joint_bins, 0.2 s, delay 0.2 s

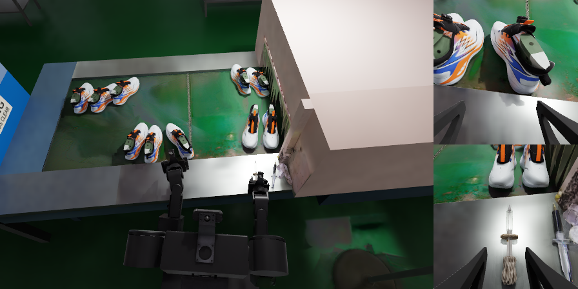R joints 2 5 -1 -113 -5 -1 49, 433 -216 72, 88 2 -47, 2 -100 -1, 45. L joints 14 3 -4 106 -10 17 -65, 493 218 109, 80 20 -57, 27 -96 4, 85. Camera -133 -44 1274, 54 4 -84, 7 -100 0

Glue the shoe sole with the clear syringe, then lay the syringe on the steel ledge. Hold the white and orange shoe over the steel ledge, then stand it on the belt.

128 128 128 127 129 127 135 116 151 135 127 97 112 153 113 219
